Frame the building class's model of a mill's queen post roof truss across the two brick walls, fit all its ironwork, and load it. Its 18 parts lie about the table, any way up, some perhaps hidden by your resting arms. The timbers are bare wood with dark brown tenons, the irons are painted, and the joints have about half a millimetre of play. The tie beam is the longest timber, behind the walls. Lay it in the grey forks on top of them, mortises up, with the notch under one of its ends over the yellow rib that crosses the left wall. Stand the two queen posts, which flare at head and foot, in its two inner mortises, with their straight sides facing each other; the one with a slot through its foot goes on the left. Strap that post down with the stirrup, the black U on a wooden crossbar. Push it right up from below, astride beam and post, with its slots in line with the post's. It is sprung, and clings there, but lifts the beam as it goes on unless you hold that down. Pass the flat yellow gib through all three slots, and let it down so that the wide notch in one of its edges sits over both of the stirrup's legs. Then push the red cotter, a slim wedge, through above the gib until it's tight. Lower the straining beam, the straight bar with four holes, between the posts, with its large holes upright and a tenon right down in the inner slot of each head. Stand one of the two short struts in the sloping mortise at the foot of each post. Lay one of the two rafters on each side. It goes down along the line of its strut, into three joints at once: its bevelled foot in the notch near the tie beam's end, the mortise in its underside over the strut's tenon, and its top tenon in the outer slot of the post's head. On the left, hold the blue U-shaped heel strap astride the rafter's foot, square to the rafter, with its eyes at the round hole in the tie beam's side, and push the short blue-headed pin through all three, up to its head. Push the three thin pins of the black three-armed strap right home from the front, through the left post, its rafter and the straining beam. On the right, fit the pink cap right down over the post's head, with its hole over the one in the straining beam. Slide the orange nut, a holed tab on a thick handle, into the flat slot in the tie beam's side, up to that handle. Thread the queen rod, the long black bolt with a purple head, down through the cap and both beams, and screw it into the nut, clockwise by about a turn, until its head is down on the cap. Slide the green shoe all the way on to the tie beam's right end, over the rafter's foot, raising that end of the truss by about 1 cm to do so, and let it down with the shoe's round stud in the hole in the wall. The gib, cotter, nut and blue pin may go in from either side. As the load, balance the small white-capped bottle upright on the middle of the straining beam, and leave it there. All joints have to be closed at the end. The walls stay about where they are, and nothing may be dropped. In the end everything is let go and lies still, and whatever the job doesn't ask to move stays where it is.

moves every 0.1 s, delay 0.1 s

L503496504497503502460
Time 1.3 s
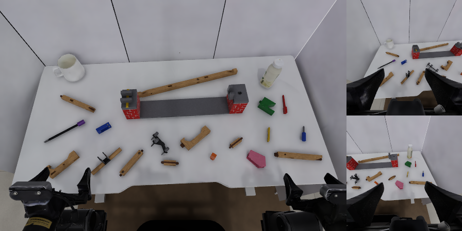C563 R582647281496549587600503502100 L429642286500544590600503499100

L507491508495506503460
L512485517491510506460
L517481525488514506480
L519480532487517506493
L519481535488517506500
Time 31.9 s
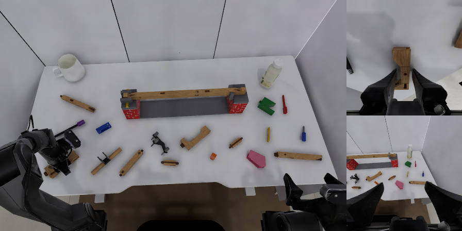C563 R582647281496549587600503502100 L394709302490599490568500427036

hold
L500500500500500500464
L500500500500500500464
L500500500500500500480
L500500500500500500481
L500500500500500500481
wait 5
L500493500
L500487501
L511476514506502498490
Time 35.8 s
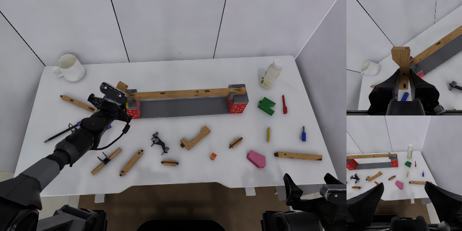C563 R582647281496549587600503502100 L452662352510555583586537465020

L534482521510481488490
L535482522512483488490
L530483519511488490490
L532481517513491490490
L537480517514492490490
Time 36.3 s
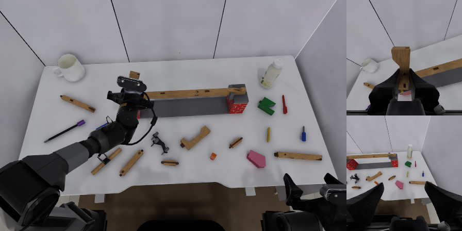C563 R582647281496549587600503502100 L464658360497545589596527490020

L534482514513494491490
L537483511515495490490
L537484509515496489490
L535484507514496489490
L531486504513498490490
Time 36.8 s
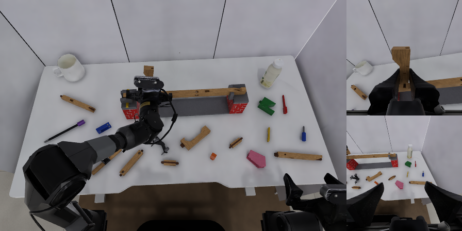C563 R582647281496549587600503502100 L478655365493530595599516502020

L526488502511499491490
L522490501510499492490
L520490501509499494490
L515490501507500495490
L512492500506500496490
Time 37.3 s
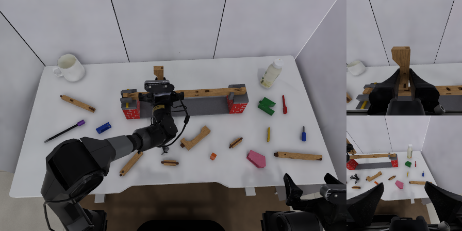C563 R582647281496549587600503502100 L486655365493521598600506506020

L511494500505501497490
L511495500505501497490
L511496500505501497490
L511496499505500496490
L509494499504500497490
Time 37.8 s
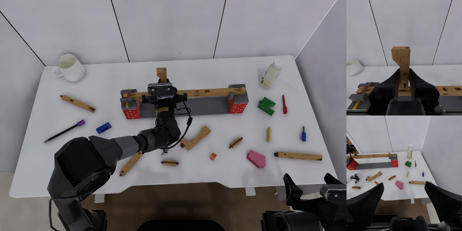C563 R582647281496549587600503502100 L489657365494518598600504506020

L508491500504501498490
L506490500503501498490
L506490500503501498490
L505490500503500498490
L505490500503500499490
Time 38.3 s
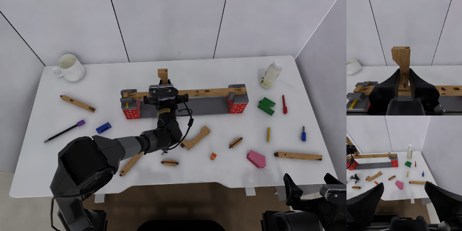C563 R582647281496549587600503502100 L490657365494517598600502506020

L504492500
L502495500
L501497500
hold
hold
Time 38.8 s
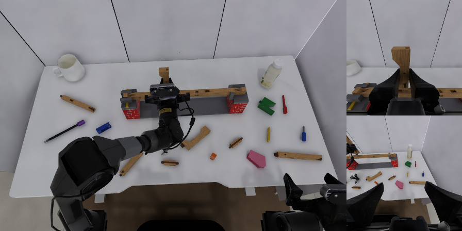C563 R582647281496549587600503502100 L491655365494514599600501506020

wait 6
L500503499
L500505498501501500490
L500507498
L499510499
L499512499
L498511499
L498511498
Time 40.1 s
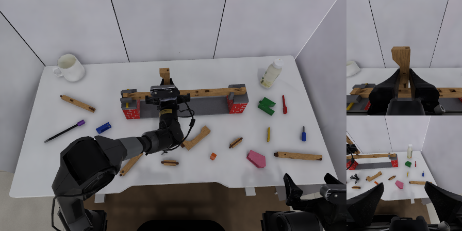C563 R582647281496549587600503502100 L491655365495512599600501505020

L498510497
L498510498
L499510498
L499511500
L499512501
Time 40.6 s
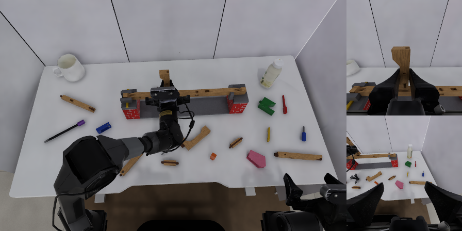C563 R582647281496549587600503502100 L491657365495512599600501505020

L498513500
L498514500498499500490
L497513500
L498513500497500500490
L498513500497500500490
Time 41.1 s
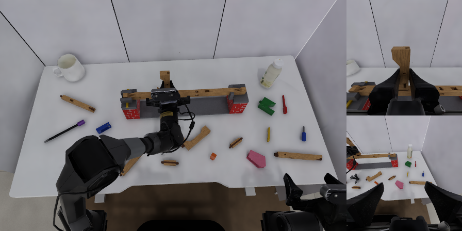C563 R582647281496549587600503502100 L491658365495511599600501505020

L497513501497500500490
L498513500496500500490
L498513500496500500490
L499512500497500500490
L499512500497500500490
L500500500500500500490
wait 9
L500502499
L500502497498501500490
L500503497
L500504497
L499502498
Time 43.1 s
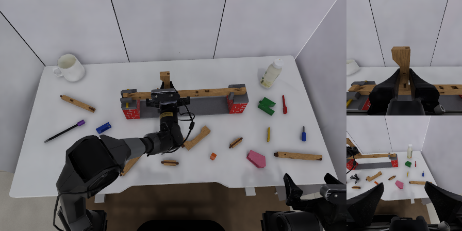C563 R582647281496549587600503502100 L491659365495512599600501505020

L498502499
L498502500
L498502501
L498503500
L499505499499499500490
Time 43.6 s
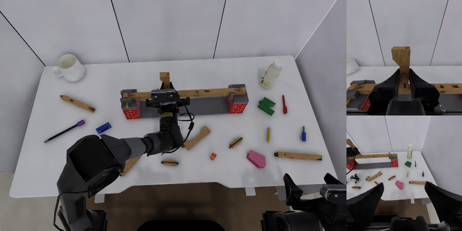C563 R582647281496549587600503502100 L491660365495513599600501504020

L500506499
L499508499498500500490
L499508499
L499508499
L500508498
L500508498
L500508499
L499508499
L499507499
L500507499
L500507498
L500507499
L500507499
L500507499
L500507499
L500507499
L500502499499500500514
L501497500500500500512
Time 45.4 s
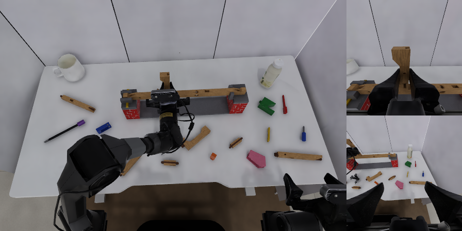C563 R582647281496549587600503502100 L491660365495512599600501505021

L501497500500500500509
L499491501
L498489498
L499489495
L499489493
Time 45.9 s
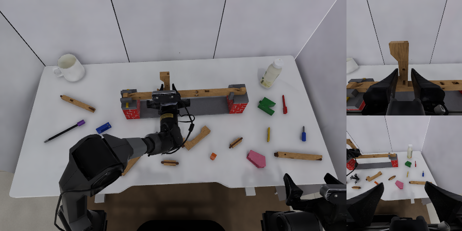C563 R582647281496549587600503502100 L492663364496515599600502504031

L498488494
L498486496503499499500
L498484498504498498500
L498483498504498498500
L498482499504498498500
